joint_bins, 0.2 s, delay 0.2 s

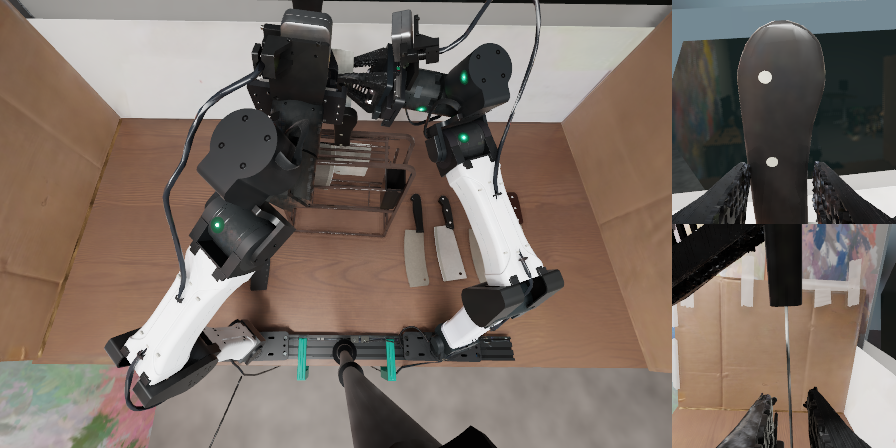R joints 19 101 113 14 -67 17, 355 31 572, 5 99 16, 99 -7 13, 13. L joints -46 82 114 -13 -36 16, 326 68 654, 96 -11 27, -9 -99 -8, 33. Camera -8 39 895, 38 -1 -93, 0 -100 1

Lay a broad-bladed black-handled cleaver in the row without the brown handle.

128 128 128 128 128 128 0 128 128 128 128 128 128 0
